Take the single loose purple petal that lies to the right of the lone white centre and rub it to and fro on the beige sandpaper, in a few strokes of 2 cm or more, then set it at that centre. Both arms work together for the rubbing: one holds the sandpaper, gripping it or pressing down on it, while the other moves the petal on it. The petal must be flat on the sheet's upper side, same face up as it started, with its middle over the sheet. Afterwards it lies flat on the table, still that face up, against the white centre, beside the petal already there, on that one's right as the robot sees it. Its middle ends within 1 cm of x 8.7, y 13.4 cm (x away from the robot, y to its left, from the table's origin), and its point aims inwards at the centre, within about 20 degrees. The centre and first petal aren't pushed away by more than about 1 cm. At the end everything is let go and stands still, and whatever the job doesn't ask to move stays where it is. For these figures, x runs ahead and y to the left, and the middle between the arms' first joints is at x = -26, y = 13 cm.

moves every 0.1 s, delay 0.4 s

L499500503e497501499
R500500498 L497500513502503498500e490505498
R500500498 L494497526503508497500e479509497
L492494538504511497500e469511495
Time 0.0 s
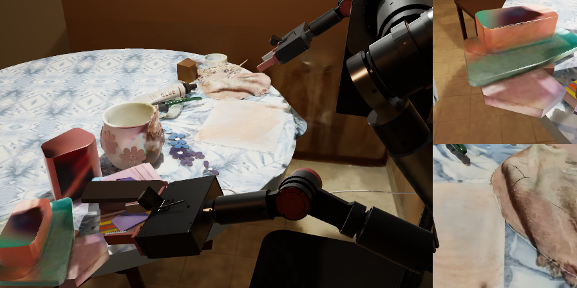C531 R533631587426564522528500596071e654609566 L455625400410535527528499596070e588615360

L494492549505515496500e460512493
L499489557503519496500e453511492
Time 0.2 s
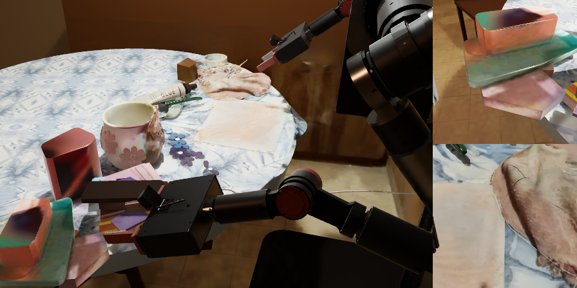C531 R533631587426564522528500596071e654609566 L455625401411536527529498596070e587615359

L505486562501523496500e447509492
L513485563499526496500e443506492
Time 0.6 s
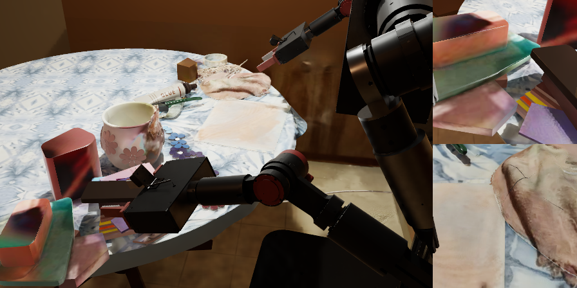C531 R533631587426564522528500596071e654609566 L452622418419538545546491589070e573620357

L536489544492529499500e445493493
L537492532491527501500e451490493
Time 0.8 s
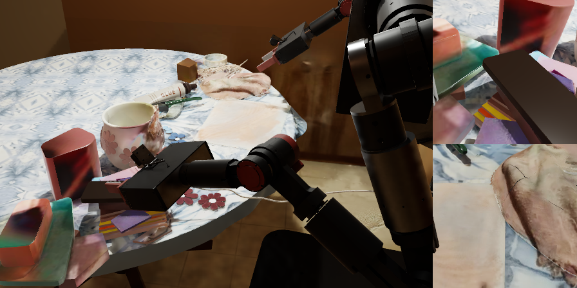C531 R533631587426564521528500596071e654609566 L454619431430540559560490579070e562621355

L536496522490524501500e458488493
L532499513491520501500e465488495
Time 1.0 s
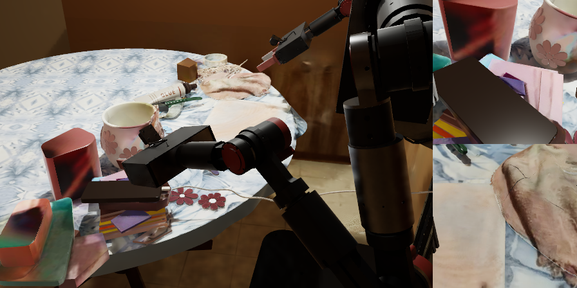C531 R533631587426564521528500596071e654609566 L460616443444543571575490565070e550621354

L524499506493516502500e475490496
L515501503495510501500e486494498
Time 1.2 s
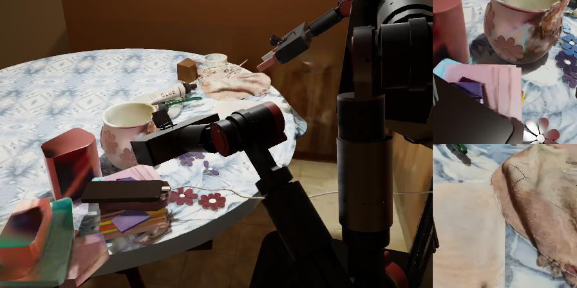C531 R533631587426564521528500596071e654609566 L466615450456547577585492553070e541620353

L506501501498503500500e494498500
L502501501
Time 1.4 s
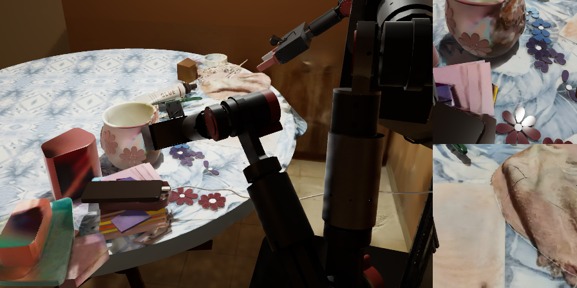C531 R533631587426564521528500596071e654609566 L475613455473553580594497534070e530617351

L502502501
L501502501
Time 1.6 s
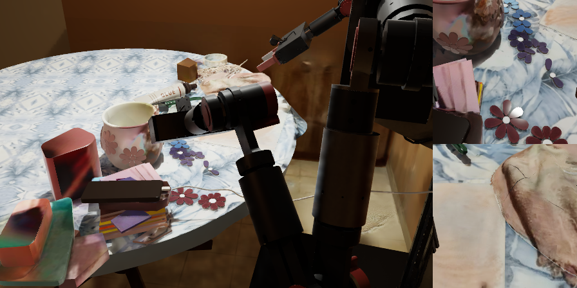C531 R533631587426564521528500596071e654609566 L479613456480556580597500525070e526615350

L501502500
L501501500
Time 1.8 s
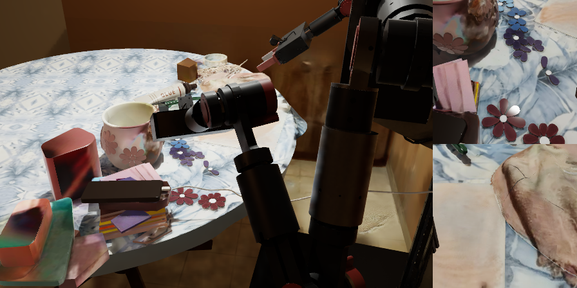C531 R533631587426564521528500596071e654609566 L480613456481557580597500523070e524615350

L501501501
R498502497e498502499
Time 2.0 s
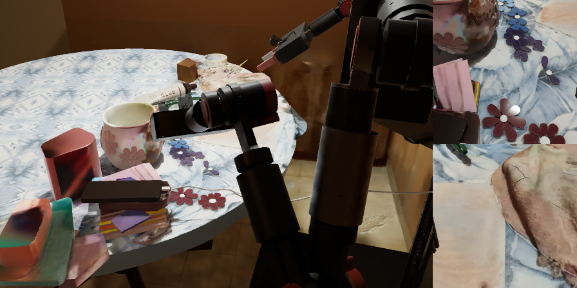C531 R533631587426564521528500596071e654609566 L480613456481557580597500523070e524615350

R493507490498497499500e492506498
R485513480497493498500e483512498
R476517468496490498500e474517497
R469519456495487498500e465520496
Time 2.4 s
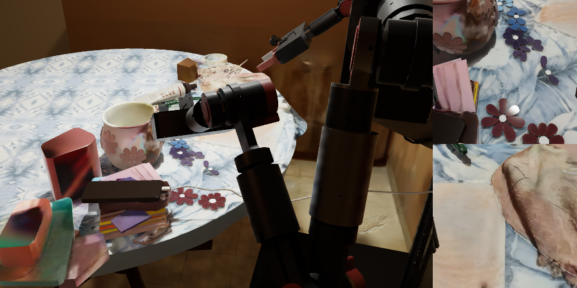C531 R533631587426564521527500596071e654609566 L480613456481557580597500523070e524615350

R464518445495483497500e457522495
R460515434496478497500e448522495
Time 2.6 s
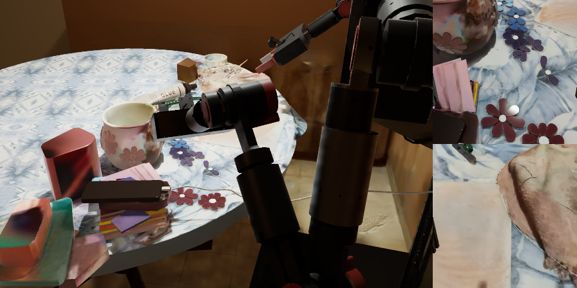C531 R531633584426565518524501597071e652611566 L480613456481557580597500523070e524615350

R458511424498474498500e442519496
R460507417500470499500e437515496
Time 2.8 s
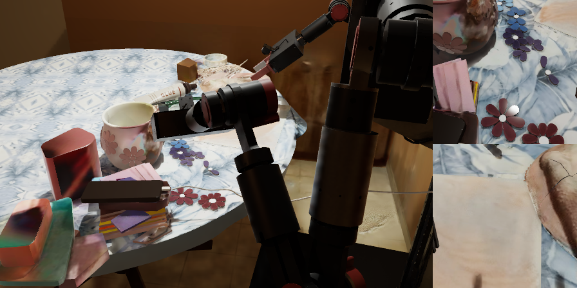C531 R525637577426566510516503599071e646615565 L480613456481557580597500523070e524615350

R464502414503467500500e433510497
R470499414506465500500e429504497
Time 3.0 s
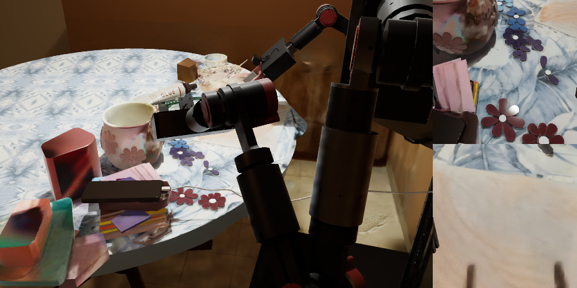C531 R517641564427569497502506600071e636619565 L480613456481557580597500523070e524615350

R476497420510464501500e427497497
R483497429514464502500e428491498
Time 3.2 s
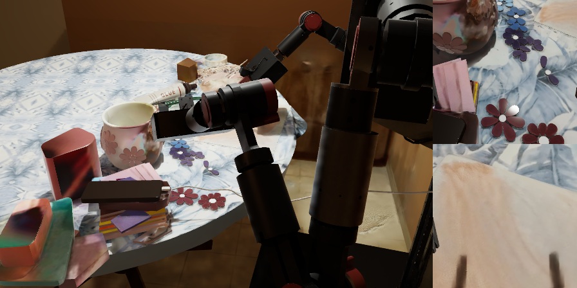C531 R508643547431570482481507598071e623623564 L480613456481557580597500523070e524615350

R488498441516465502500e431485498
R492501455518467502500e436479497
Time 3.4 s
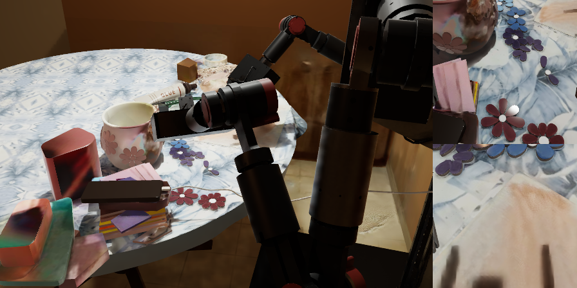C531 R501644529438571467457504590071e609625564 L480613456481557580597500523070e524615350

R493502469520470503500e442476498
R493503482520473502500e448473498
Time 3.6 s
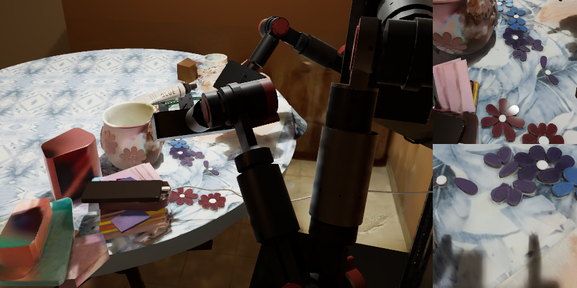C531 R497644512448574457434497575071e594624563 L480613456481557580597500523070e524615350

R493504492520477502500e455473497
R492502500518482502500e463475497
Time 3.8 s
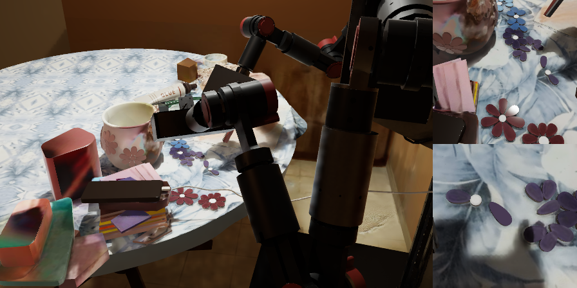C531 R495644501458579455417488555071e580620563 L480613456481557580597500523070e524615350

R492501504515486501500e471478498
R493500506511490501500e480483498
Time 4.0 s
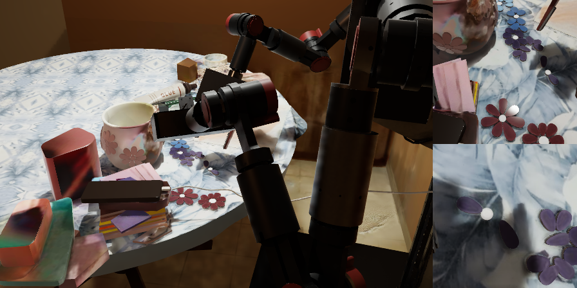C531 R493645495467585459408480533071e568615563 L480613456481557580597500523070e524615350

R496499504506495501500e489490499
R499500502e496496500
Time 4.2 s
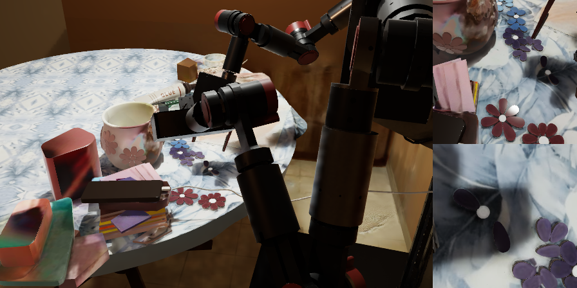C531 R492646494472590467404475515071e559610562 L480613456481557580597500523070e524615350

hold
hold
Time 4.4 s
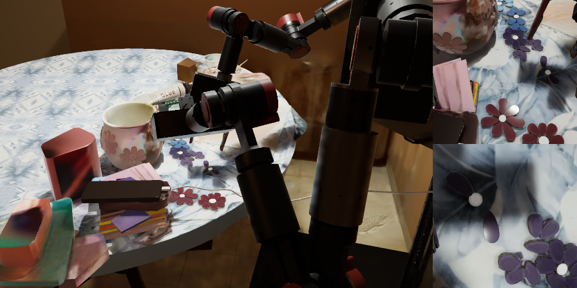C531 R491647495474593473403474503071e554605562 L480613456481557580597500523070e524615350

hold
hold
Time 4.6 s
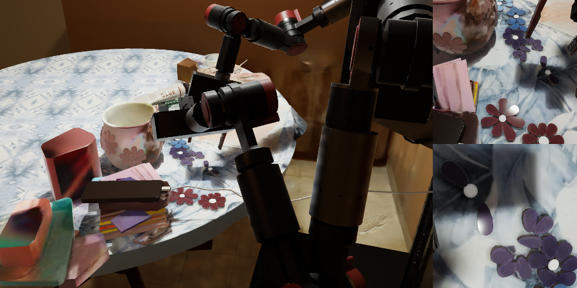C531 R490646496474594476404473499071e552604562 L480613456481557580597500523070e524615350

R500506502504499496477
R500511503508499492477
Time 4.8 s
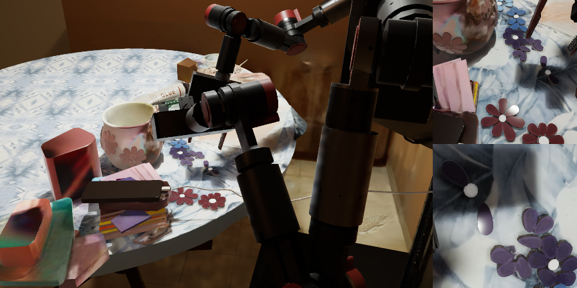C531 R490646496474594476404473499071e552604562 L480613456481557580597500523070e524615350

R500506501506499495486
R500506501505499496474
R500509503506499494475e495494482
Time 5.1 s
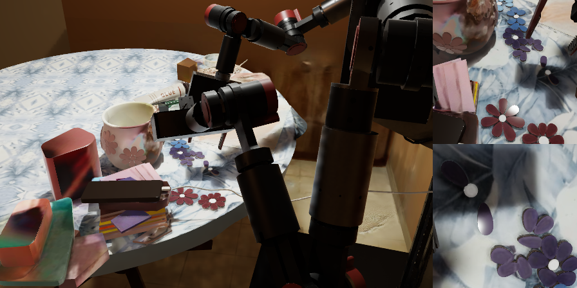C531 R490647496476594477403475499066e552603561 L480613456481557580597500523070e524615350

R500508502506499494485e496494480
R501507501505500494495
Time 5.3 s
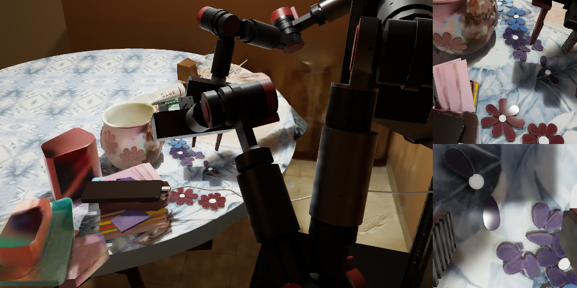C531 R490649496481596482402480498051e549601559 L480613456481557580597500523070e524615350

R500507501505499495500
R500506502505499495500
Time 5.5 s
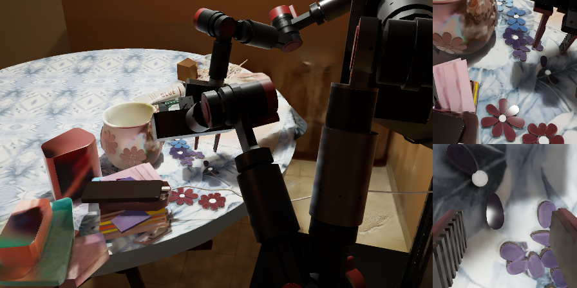C531 R490651497485598486401484496036e548599556 L480613456481557580597500523070e524615350

R500505502504500496500
R500505501503500497500e501498487
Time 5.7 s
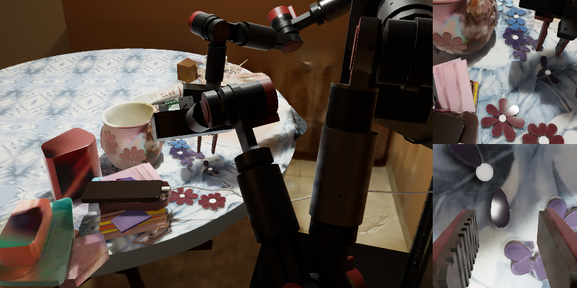C531 R491653497490599490401489495029e547598552 L480613456481557580597500523070e524615350

R500505501e503501488
R501505500501499498500
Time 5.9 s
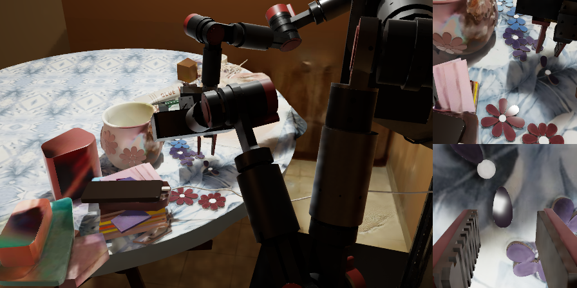C531 R491654498493599492400492494028e546596550 L480613456481557580597500523070e524615350

R500505501502499498500
R500504501
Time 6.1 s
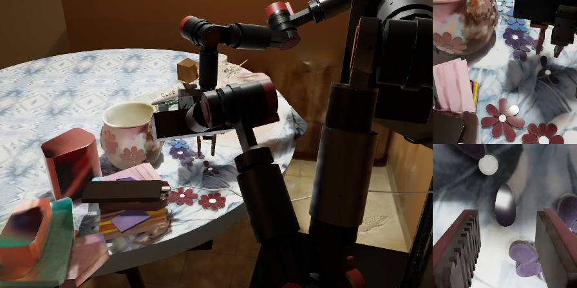C531 R491655498496600495400496494027e544595548 L480613456481557580597500523070e524615350

R500503501501500499500
R500502501
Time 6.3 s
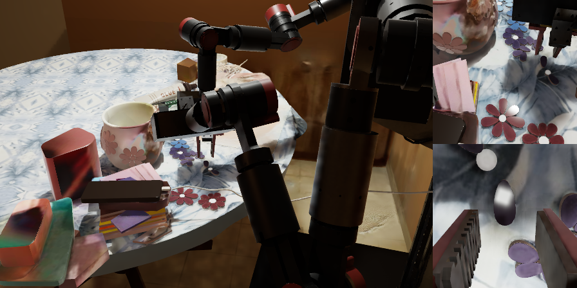C531 R491657499498600497400498493027e545595546 L480613456481557580597500523070e524615350

R499502500e504502492
R499503500e505504492
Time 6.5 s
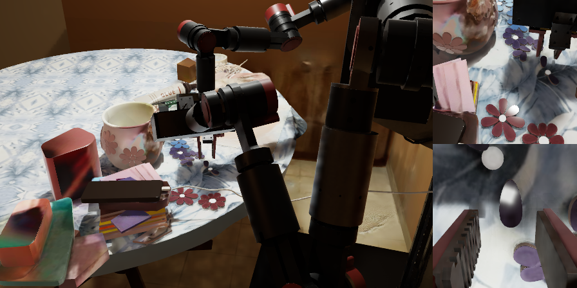C531 R491658499500600498400500493027e545594545 L480613456481557580597500523070e524615350

R501504499
R501503500
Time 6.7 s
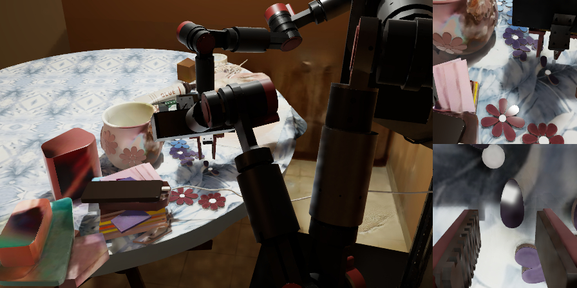C531 R491658499501600499400501493027e545594544 L480613456481557580597500523070e524615350

R500503500
R500504500
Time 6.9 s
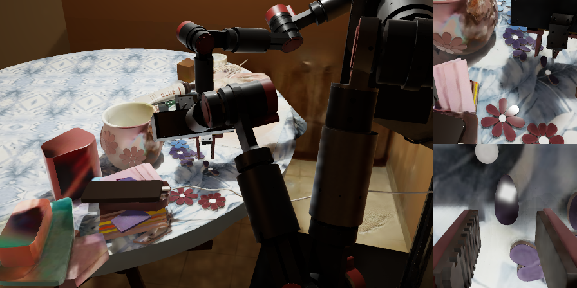C531 R491659500500600500400500493027e545594543 L480613456481557580597500523070e524615350

R500503500
R500503500
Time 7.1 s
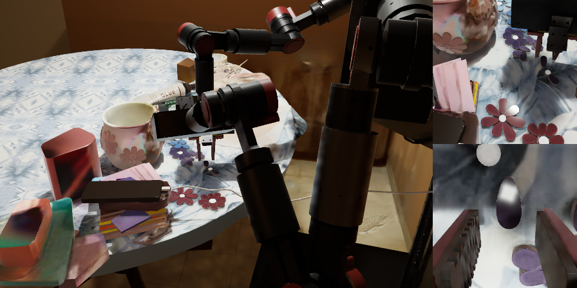C531 R491659499500600500400500493027e546595542 L480613456481557580597500523070e524615350

R500503500e504503494
R500502500e505503493
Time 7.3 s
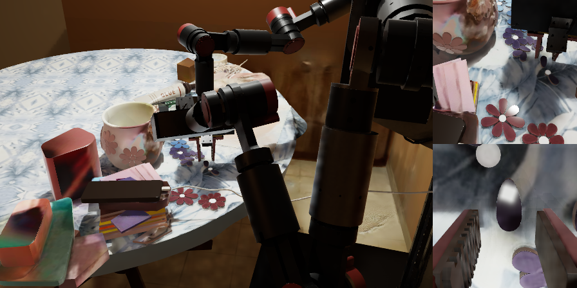C531 R491660499500600499400500493027e546595542 L480613456481557580597500523070e524615350

hold
hold
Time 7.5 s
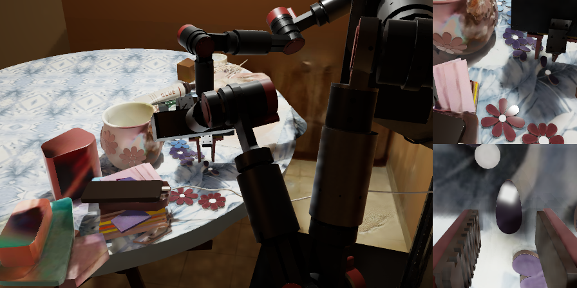C531 R491660499500600499400500493027e546595542 L480613456481557580597500523070e524615350

hold
hold
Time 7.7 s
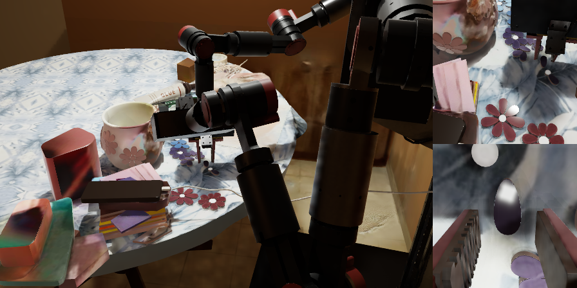C531 R491661500500600500400500493027e547596541 L480613456481557580597500523070e524615350

R500501500
R500503501501499500500
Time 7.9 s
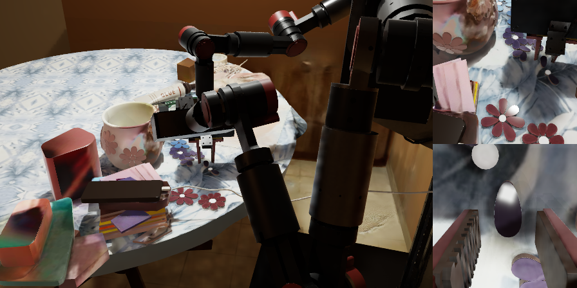C531 R491661499500600499400500493027e547596540 L480613456481557580597500523070e524615350

R500503501
R499503501
R499503501500499500500
R500503500
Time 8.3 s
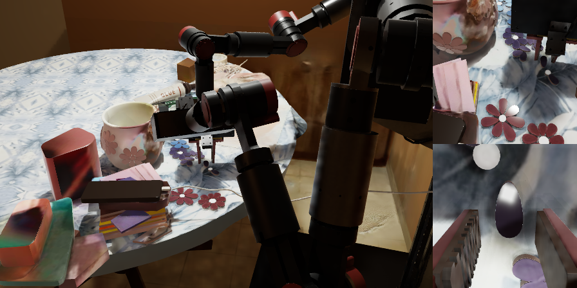C531 R491662499500600500400500493027e547596540 L480613456481557580597500523070e524615350

R500503500
R499503500
